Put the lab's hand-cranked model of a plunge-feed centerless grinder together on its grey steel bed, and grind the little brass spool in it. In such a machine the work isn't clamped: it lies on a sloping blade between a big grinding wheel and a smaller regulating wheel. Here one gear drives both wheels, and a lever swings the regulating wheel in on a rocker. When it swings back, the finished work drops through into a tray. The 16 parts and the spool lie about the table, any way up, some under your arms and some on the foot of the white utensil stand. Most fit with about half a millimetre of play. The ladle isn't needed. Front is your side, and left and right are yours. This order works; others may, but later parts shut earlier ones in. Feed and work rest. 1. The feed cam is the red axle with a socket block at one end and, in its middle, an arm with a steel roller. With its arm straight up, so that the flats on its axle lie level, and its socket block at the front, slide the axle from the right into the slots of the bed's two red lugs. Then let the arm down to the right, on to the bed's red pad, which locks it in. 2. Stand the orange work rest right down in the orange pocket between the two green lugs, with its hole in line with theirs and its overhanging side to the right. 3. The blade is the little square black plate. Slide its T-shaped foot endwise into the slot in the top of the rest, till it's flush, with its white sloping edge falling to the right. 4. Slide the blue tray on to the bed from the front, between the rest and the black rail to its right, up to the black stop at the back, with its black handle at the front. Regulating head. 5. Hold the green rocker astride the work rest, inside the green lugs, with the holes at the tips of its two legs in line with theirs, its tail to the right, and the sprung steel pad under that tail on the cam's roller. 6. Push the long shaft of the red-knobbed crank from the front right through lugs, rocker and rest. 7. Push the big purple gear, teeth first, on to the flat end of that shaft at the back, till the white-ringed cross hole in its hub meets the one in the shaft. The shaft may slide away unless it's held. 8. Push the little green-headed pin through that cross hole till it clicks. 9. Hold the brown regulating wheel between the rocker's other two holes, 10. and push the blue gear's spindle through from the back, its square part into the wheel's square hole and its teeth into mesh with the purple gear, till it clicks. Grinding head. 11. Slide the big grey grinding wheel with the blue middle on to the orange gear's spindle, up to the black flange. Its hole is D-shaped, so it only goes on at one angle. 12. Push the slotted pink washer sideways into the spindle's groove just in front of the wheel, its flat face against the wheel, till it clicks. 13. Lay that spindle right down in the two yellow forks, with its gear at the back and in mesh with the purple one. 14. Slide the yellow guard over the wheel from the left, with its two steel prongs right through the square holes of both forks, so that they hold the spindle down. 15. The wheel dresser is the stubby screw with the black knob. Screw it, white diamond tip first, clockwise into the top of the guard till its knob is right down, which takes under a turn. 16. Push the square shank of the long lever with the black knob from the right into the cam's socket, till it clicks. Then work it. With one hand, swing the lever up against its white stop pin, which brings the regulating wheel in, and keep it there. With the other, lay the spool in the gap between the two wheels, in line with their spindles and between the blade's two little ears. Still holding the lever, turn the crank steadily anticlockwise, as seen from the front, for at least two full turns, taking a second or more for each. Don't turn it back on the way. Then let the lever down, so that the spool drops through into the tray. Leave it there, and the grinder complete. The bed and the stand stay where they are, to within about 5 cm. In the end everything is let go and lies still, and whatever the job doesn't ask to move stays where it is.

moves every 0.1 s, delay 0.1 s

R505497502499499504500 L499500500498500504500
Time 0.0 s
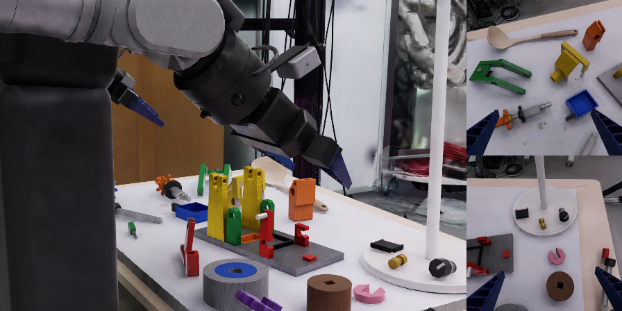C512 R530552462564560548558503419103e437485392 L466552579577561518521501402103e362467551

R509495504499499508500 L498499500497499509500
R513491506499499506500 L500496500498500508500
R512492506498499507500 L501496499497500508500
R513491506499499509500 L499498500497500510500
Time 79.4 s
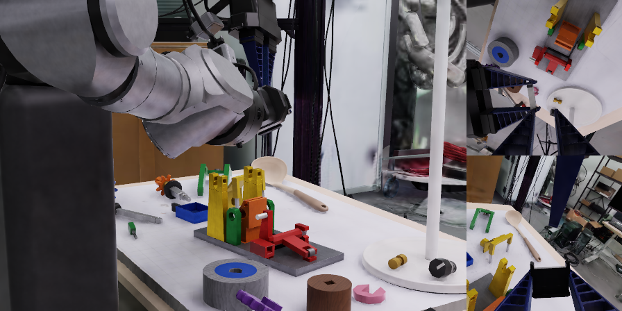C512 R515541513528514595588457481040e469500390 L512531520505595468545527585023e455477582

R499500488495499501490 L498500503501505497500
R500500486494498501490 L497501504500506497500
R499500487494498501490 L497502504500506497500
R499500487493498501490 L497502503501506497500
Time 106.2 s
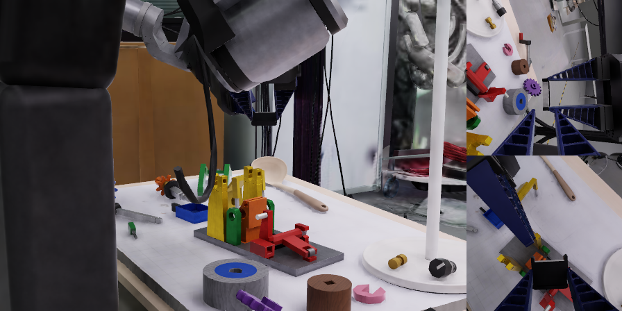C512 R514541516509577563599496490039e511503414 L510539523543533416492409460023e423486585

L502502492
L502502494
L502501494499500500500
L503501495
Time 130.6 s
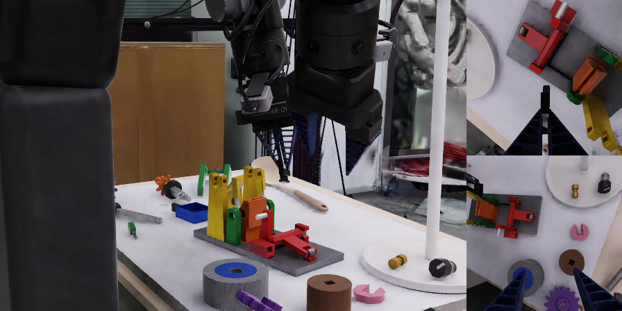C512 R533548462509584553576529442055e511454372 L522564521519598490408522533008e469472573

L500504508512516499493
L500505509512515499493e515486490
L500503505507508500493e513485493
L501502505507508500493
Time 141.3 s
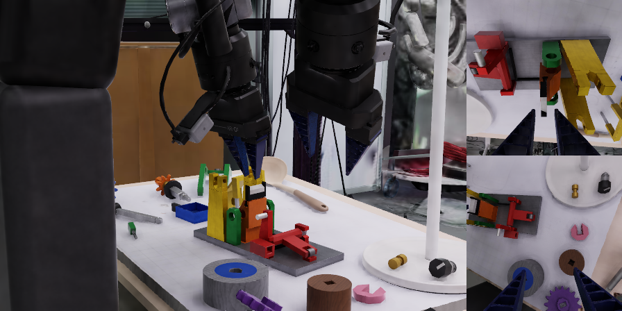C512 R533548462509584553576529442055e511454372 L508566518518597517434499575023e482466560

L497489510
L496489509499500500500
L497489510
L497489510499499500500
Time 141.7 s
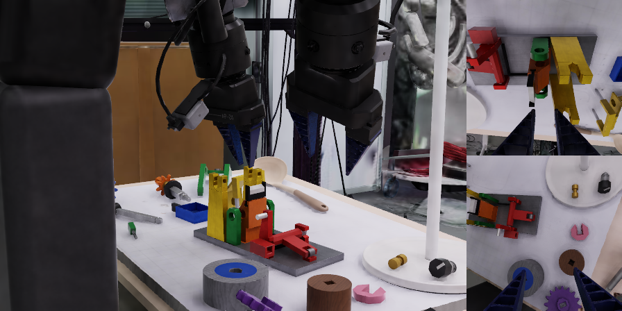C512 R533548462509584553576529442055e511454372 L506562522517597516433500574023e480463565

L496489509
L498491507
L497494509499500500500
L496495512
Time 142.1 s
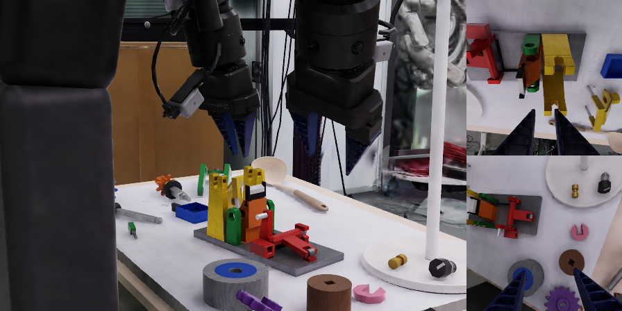C512 R533548462509584553576529442055e511454372 L503558525516598514432500574023e478460569

L494496513500499501500
L494497512
L494497513499499500500
L494496513
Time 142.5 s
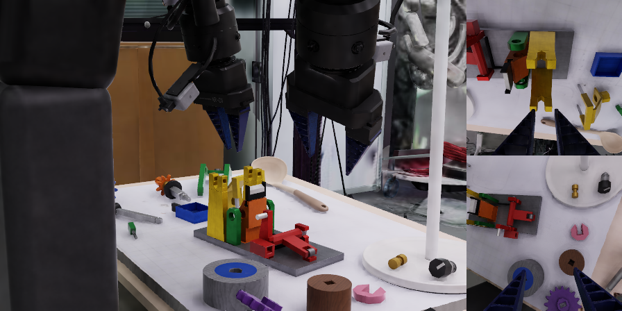C512 R533548462509584553576529442055e511454372 L501557530515598514431500573023e474458574

L493497514499500501500
L494498511
L494499512
L493499512500500501500
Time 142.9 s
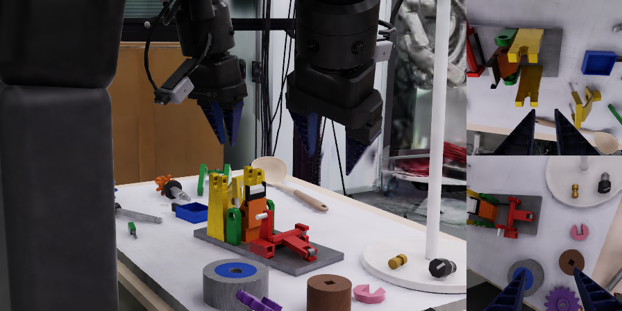C512 R533548462509584553576529442055e511454372 L498556535514598512431501572023e470455579

L493500513499499501500
L493500513
L493500514
L492500513500499501500
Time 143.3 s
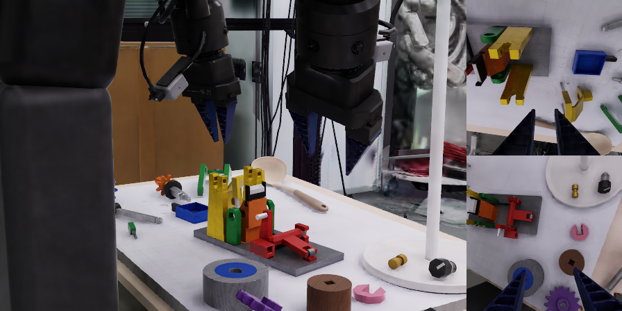C512 R533548462509584553576529442055e511454372 L495556540513599511430501572023e466453583

L492500513
L494500511
L494502511499500500500
L494503512
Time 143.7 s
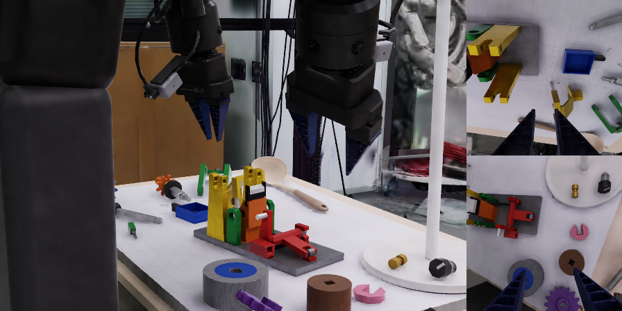C512 R533548462509584553576529442055e511454372 L492556544512599511430501571023e461452586

L492504514499499501500
L492504513
L493504514
L493504513500499501500
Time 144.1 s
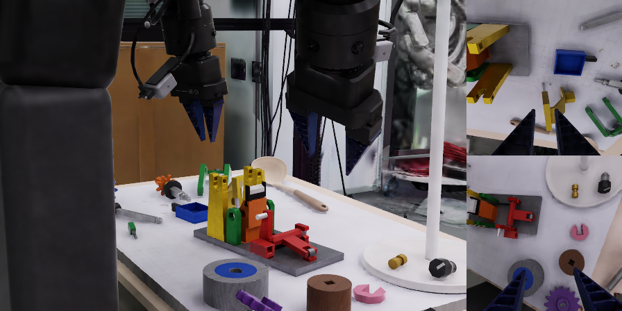C512 R533548462509584553576529442055e511454372 L489557549511599509429501570023e456451589

L493504513
L494503512499499501500
L495506511
L496509510
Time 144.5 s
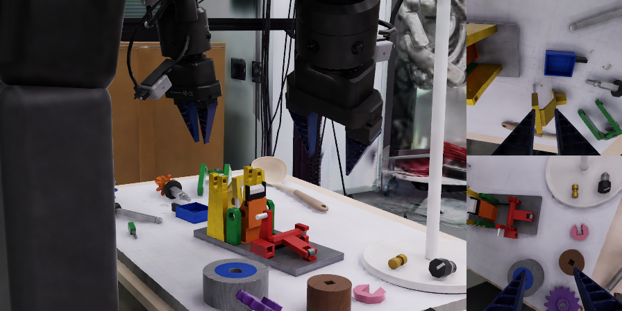C512 R533548462509584553576529442055e511454372 L486559554510599508428502570023e451450591

L495511510500499501500
L495511511
L495511512500499501500
L494511511
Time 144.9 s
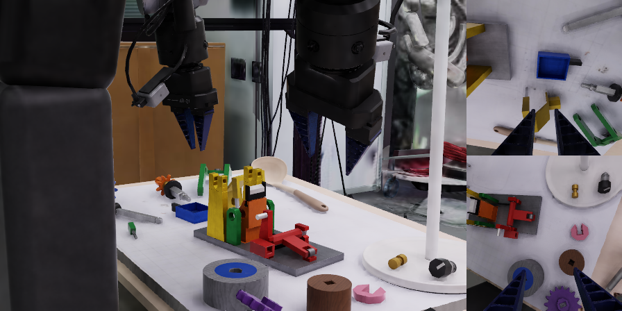C512 R533548462509584553576529442055e511454372 L484563556509599507428501569023e449451592

L495510511499499501500
L496508509
L497510509
L497513507
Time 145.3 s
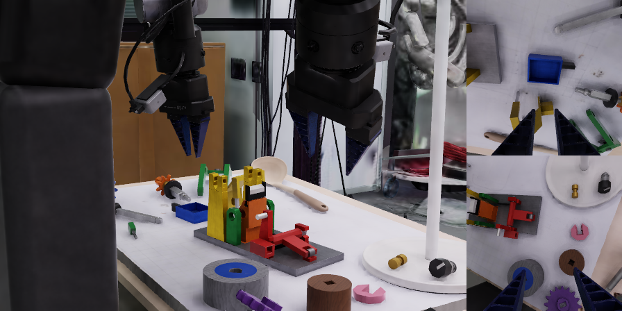C512 R533548462509584553576529442055e511454372 L482567560507600506427501568023e447452593

L497514507500499501500
L497513506
L498512506500499501500
L497512505
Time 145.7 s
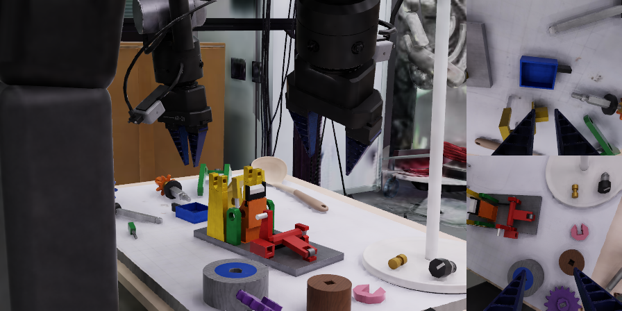C512 R533548462509584553576529442055e511454372 L480572562506600505426501567023e447454593

L498511505
L498510505499500501500
L499509505
L501505505
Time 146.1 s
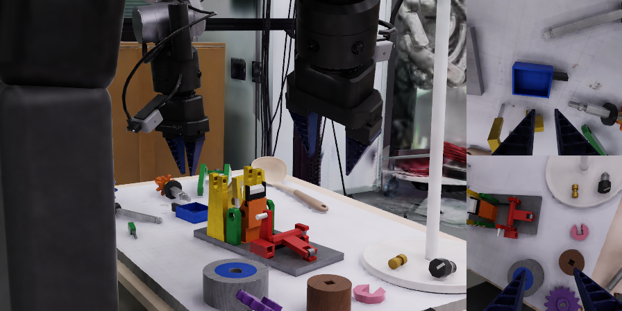C512 R533548462509584553576529442055e511454372 L479577563505600504425501567023e447456592

L501505503
L501506501
L501507502
L500506502
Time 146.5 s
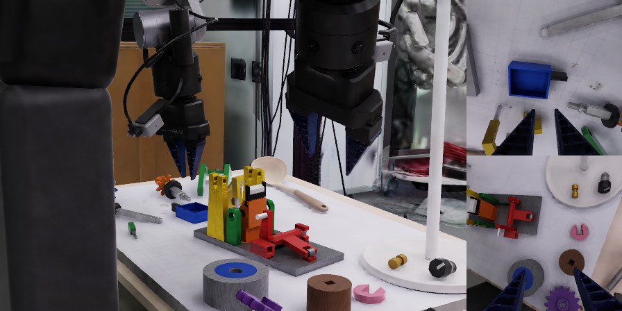C512 R533548462509584553576529442055e511454372 L479579564505600504426501567023e448457592

L500505502
L500505501
L501505501
L501505501
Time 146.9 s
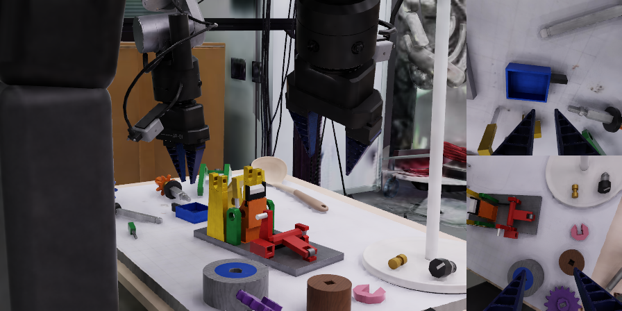C512 R533548462509584553576529442055e511454372 L479581564505600504426501567023e448458592

L501505502
L500505502
L500505502
L501505501
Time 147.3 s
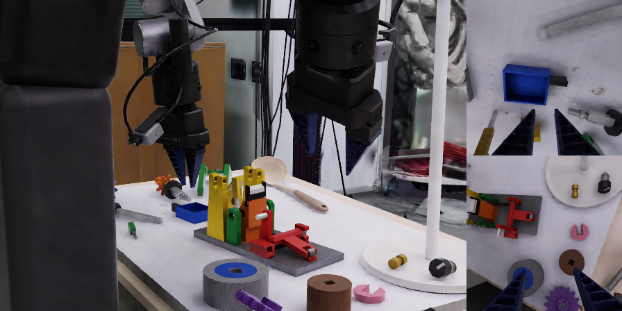C512 R533548462509584553576529442055e511454372 L479583565505600504426501567023e449460591

L501505501
L501505501
L501504501
L501502501
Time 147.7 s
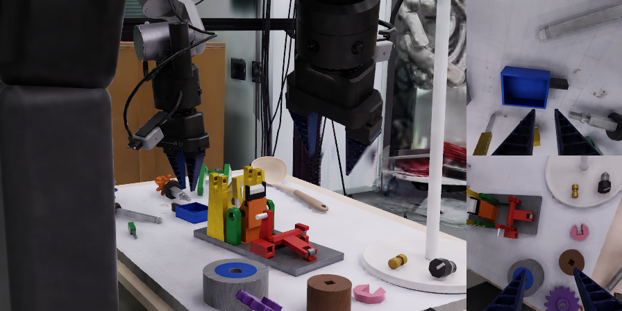C512 R533548462509584553576529442055e511454372 L479584565505600504426501567023e449461591

hold
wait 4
L500503501
L500506501
L499508501
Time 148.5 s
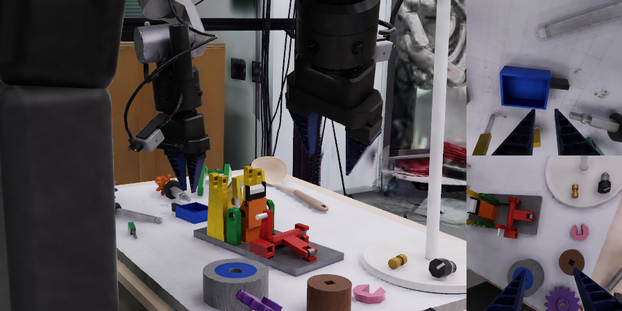C512 R533548462509584553576529442055e511454372 L479586565505600504426501567023e449462591

L499507500500499500500
L499506500
L500504500
L501504500
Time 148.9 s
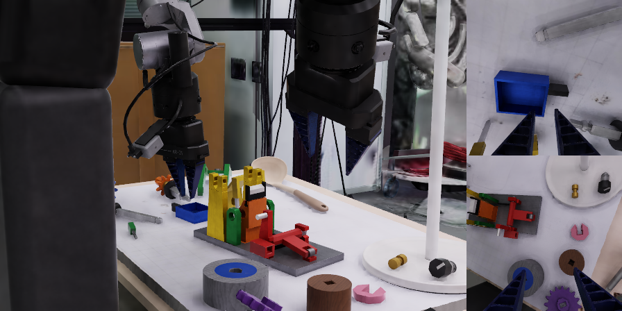C512 R533548462509584553576529442055e511454372 L479588565505600504425501566023e449464590

L501504500
L501504500
L501504500
L501505500
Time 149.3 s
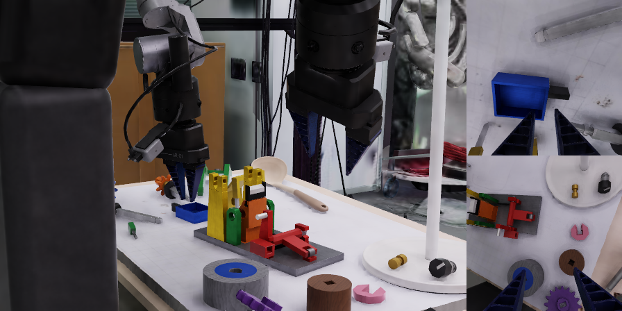C512 R533548462509584553576529442055e511454372 L479590565505600505425501566023e450465589

L501505500
L501503500
L501503500
L501504500
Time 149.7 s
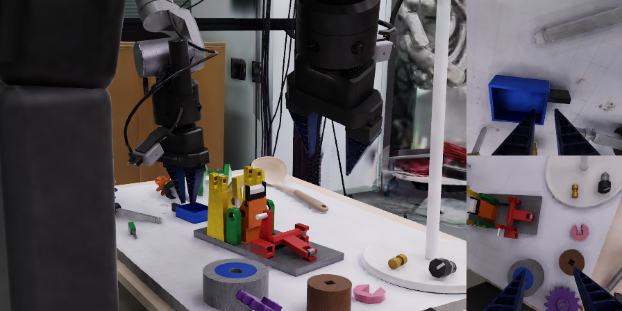C512 R533548462509584553576529442055e511454372 L479592565505600505425501566023e450466589

L501505500
L501503500
hold
hold
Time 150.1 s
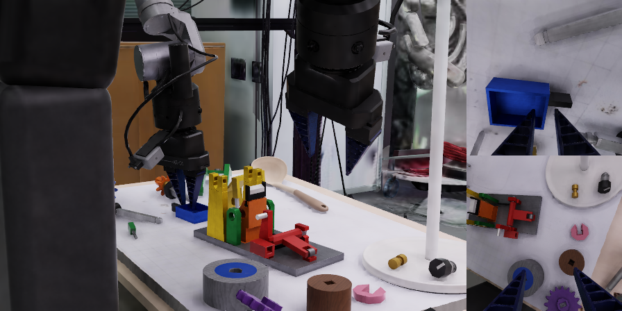C512 R533548462509584553576529442055e511454372 L479593566505600505425501566023e450467589

hold
hold
L501500500500500499476
L500500500500500499476
L499500500500499500488
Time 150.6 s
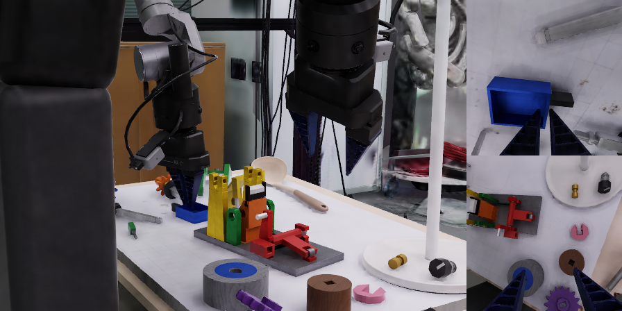C512 R533548462509584553576529442055e511454372 L479593565506600504425502567004e450467589

hold
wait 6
L500494501
L500488501
L502484500500499500497
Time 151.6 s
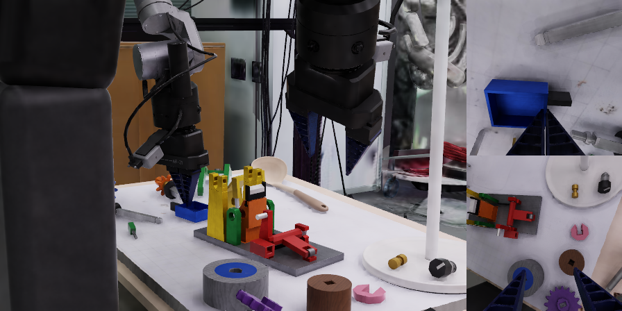C512 R533548462509584553576529442055e511454372 L479591566505600505425501566003e449466589

L501484499
L502484500500498499497
L502489500
L499493495499497500497
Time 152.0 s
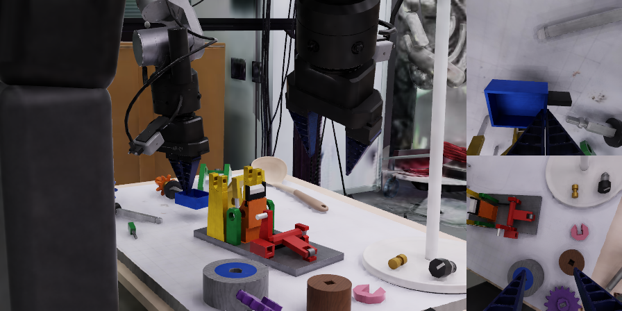C512 R533548462509584553576529442055e511454372 L478586566505600505423501564003e448463591

L496493490499494500497
L495492488500493500497e491505502
L494493488500493500497e489507502
L493494488499493500497
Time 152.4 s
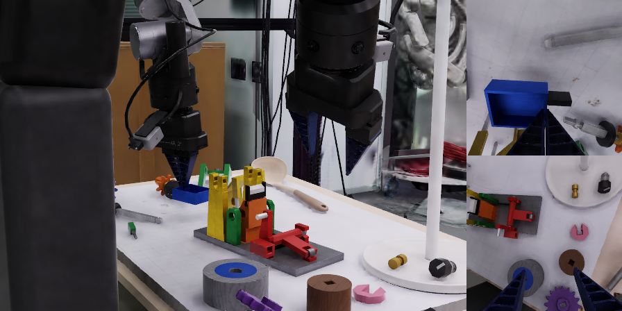C512 R533548462509584553576529442055e511454372 L476583562504600505417501555003e446463591

L493496487499494500497
L493498487499494500497
L493499486499494500497
L493499485499494500497e491513499
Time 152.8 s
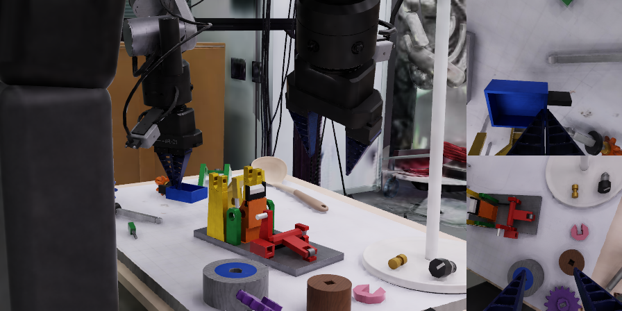C512 R533548462509584553576529442055e511454372 L473582557504600505411501547003e444466591

L493498485499494500497e489514499
L494499488499495500497
L496499489500495499497
L496499486500494499497
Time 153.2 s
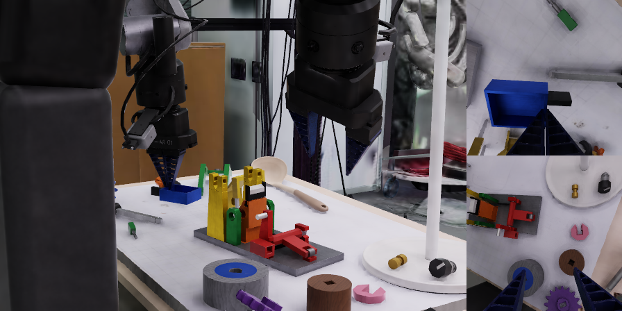C512 R533548462509584553576529442055e511454372 L471581553503600505408501538003e441470591

L494499483499494500497
L495499484499494500497
L495499485499494500497e494514495
L497500488499496500497e494512496
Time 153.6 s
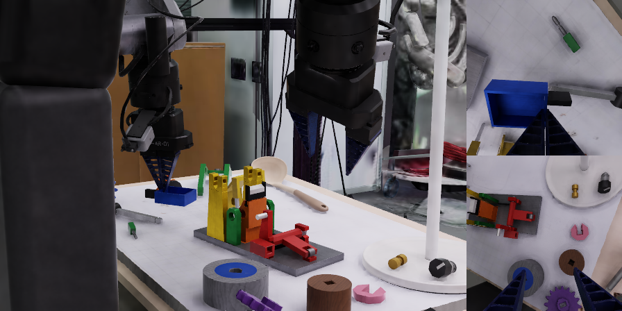C512 R533548462509584553576529442055e511454372 L468581548503600505404501530003e441473589

L498500487499495500497
L499499485500494500497
L498499483499494500497
L499500483499494500497
